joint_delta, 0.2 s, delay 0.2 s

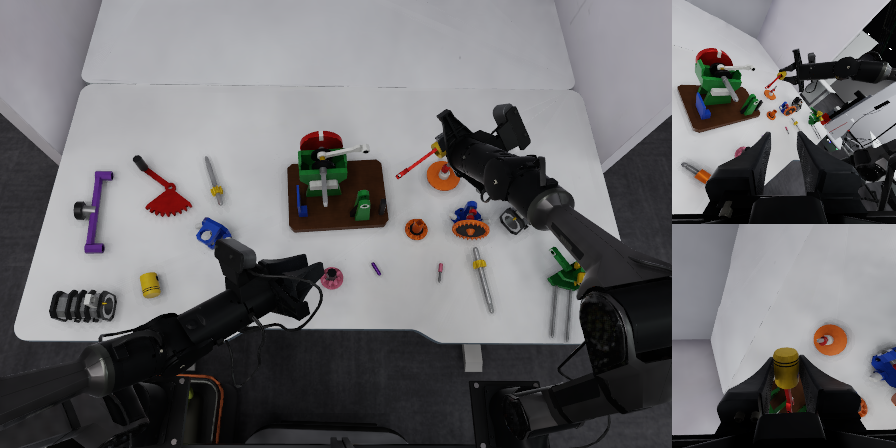R joints 12 99 -61 6 11 57, 453 -211 156, 69 18 -70, -52 -55 -65, 31. L joints -53 69 -18 -6 -27 -33, 198 38 207, 58 -75 -33, -51 -64 58, 33. Camera -1 3 849, 39 -1 -92, 1 -100 2

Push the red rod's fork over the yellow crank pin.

R576443628476340540469 L498502500496498503499
